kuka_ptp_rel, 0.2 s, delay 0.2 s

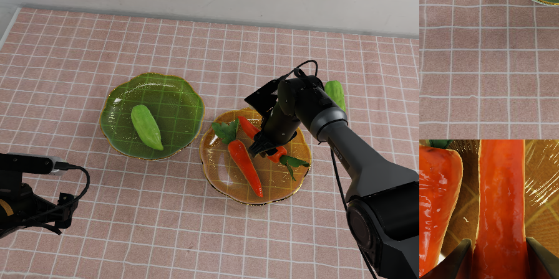R joints 23 124 -98 5 61 -25, 419 -104 53, 7 10 -99, 73 -69 -2, 32. L joints 2 48 -36 -4 50 5, 213 292 170, 52 -1 -85, -3 -100 0, 99. Camera 14 -14 780, 49 5 -87, 10 -100 0

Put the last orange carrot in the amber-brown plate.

R: PTP_REL {A1 0.02, A2 0.68, A3 1.43, A4 0.08, A5 -2.00, A6 -0.18}
R: GRIP(0.0)
L: GRIP(99.7)
